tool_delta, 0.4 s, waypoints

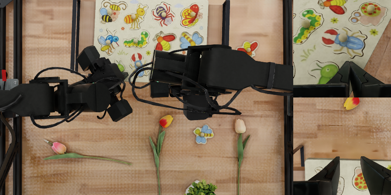R 84 682 37, -11 99 -10, -99 -11 -6, 25. L -69 707 66, 61 71 36, 51 -1 -86, 0. Camera 871, -1 100 1, 100 1 0

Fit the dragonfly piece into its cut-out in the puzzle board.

R583466559524512414501 L500500500
